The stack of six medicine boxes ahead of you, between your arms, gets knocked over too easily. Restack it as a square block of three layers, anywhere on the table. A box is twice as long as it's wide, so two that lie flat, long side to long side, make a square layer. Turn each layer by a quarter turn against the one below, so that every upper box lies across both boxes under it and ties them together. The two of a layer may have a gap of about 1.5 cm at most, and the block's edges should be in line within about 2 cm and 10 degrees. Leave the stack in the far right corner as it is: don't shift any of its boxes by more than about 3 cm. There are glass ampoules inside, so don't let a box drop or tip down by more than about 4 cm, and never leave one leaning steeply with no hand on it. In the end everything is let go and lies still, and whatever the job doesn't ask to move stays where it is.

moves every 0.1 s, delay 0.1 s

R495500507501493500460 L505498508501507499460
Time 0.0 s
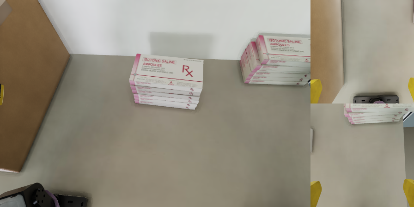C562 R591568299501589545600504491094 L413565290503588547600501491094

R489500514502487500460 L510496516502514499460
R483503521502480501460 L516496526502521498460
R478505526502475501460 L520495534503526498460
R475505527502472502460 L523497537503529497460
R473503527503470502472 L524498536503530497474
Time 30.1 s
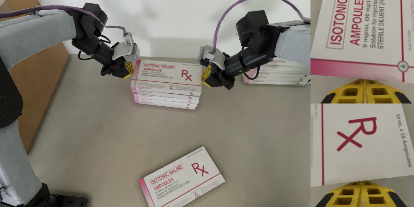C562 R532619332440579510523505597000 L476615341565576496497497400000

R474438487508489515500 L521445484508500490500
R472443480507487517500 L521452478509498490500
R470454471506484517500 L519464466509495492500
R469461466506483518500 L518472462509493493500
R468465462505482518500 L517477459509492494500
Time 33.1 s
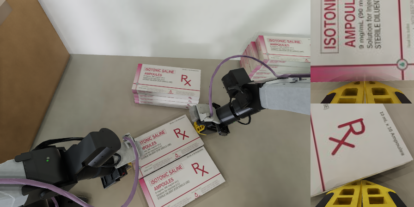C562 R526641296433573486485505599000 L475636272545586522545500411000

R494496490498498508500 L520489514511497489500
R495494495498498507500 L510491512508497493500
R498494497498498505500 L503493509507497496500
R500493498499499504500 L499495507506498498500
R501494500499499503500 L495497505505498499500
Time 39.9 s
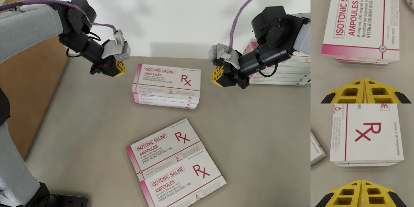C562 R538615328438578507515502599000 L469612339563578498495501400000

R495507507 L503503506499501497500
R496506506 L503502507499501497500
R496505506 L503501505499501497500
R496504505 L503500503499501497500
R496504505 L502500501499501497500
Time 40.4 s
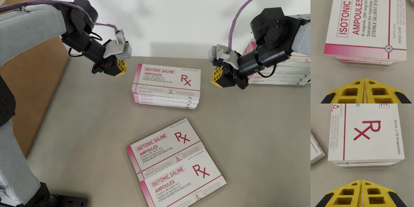C562 R538616328438578507515503599000 L469613341563578498495501400000

R497504505 L502500501499501497500
R497504504 L502500501499501497500
R496504504 L502500501499501497500
R497504504 L502500501499501497500
R496504504 L502500501499501497500
R496504504
R497504504
R497504504
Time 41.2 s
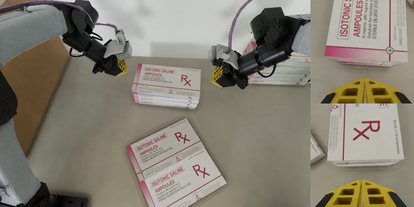C562 R538616328438578507515503599000 L470613341564576497495501400000

R497504504
R496504504
R496503504
R497503504
R497502503
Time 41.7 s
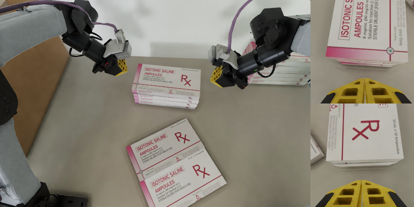C562 R538616329438578507516503599000 L470613341565576497494501400000

R497502503
R497502503
R497502503
R496506508501501500500 L502505505
R496509512502500500500 L503509509502499500500
R495512512 L505514508
R495512510 L506515506
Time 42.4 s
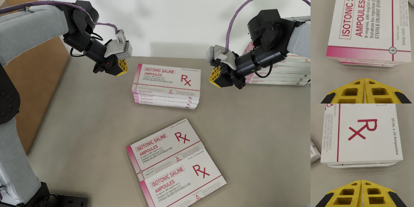C562 R538618330438578508516503599000 L470614343565576497494501400000

R495510507 L506516503
R495509505 L506516501
R496509503 L505515500
R496510499 L505513498
R495511496 L506512495498499501500
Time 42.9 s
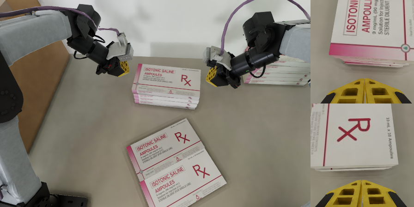C562 R536621333438578510516501599000 L471618344566576499495503400000

R494512494497500500500 L508512493497500501500
R495511494497500500500 L508510494
R497508496 L506509495
R499507496 L504508496
R500506496 L504507496
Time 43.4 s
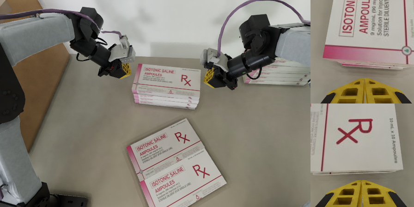C562 R535623333438578509516501599000 L472619344565576498495501400000

R500507495 L504507496
R500507495 L504507496
R500507495 L503507496
R500507495 L503507496
R500507495 L503506496
R500505496 L502504498
R499504497 L502504498
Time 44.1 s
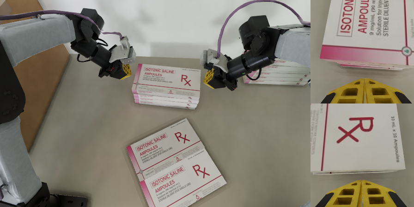C562 R535624333438578509516501599000 L472620343565576497495501400000

R499504497 L503504498
R499504497 L502504498
R499504497 L502504498
R499504497 L502504498
R499504497 L502503498
R500503498 L502503498
L502503498
L501503498
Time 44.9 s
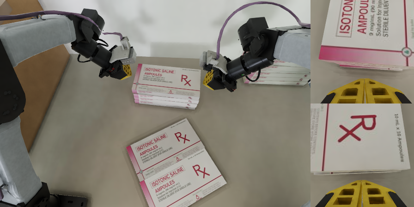C562 R535625332438578508516503599000 L472620343565576497495501400000

L501503498
L501503498
L501503499
L501502499
L501502499
L501502499
L501502499
L501502499
L501502499
L501502499
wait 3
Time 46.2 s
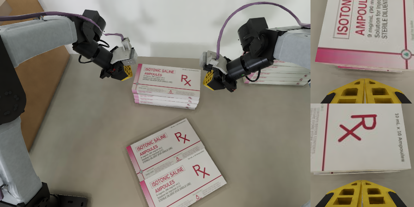C562 R535625332438578508516503599000 L473621343565576497495500400000

hold
R495499498500499500500 L503501498500501501500
R490499496500498500500 L508501495500502501500
R486499495500497500500 L512501494500503500500
R483499494500496500500 L513500493500503500500
R482491499502497504500 L515493495501503496500
R480483502504498508500 L518487495501503492500
R477477502506498511500 L521481493501503490500
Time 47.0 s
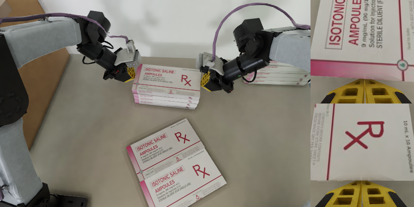C562 R532625331438578506514503599000 L476622341565576495493500400000

R474471502507497513500 L523476491501504488500
R476462502507497512500 L521466491500503489500
R478453501506498512500 L519457490500503489500
R476443500507498512500 L519447488501505488500
R473434499508498512500 L520438487503507487500
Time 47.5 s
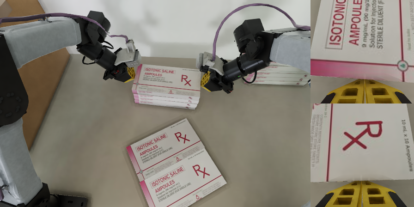C562 R532625330438578507517504599000 L476621341565576494494498400000

R472436494511502512500 L520441481503509486500
R471443487513506512500 L520449473503511485500
R470454473513510512500 L520459465501513484500
R470462467513513511500 L522466459500515483500
R473465482513510510500 L523468466500513483500
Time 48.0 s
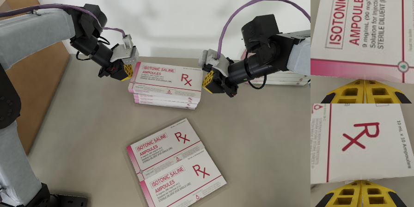C562 R530616322437576516527503596000 L475615336564576491489497401000

R475463487514511510500 L524467465500513482500
R476463489515513511500 L526466464500513482500
R477464488514511511500 L526465463500513482500
R476462485514513511500 L526465462499513482500
R477460487515516512500 L525466460498512482500
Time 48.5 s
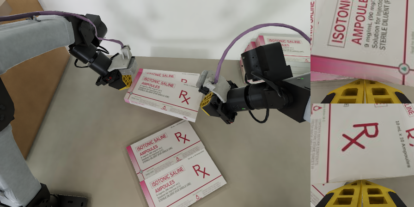C562 R527616306442577526543503590000 L475616328564575483480495402000

R477462491515514512500 L525466462497511482500
R478461489514517513500 L524467460496511483500
R479461491514520513500 L523467461497511483500
R480461492515519513500 L522468461496510484500
R480460491514521515500 L523467458495510484500
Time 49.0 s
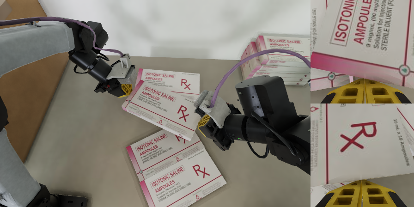C562 R524616291448578535559502581000 L475617320565573477472495404000

R481460491513523516500 L523467457494510483500
R481461492512522516500 L522468457493510484500
R481461491512524518500 L522469456492510484500
R480462489511526519500 L522469456492510484500
R479464489511526520500 L521470455492509485500
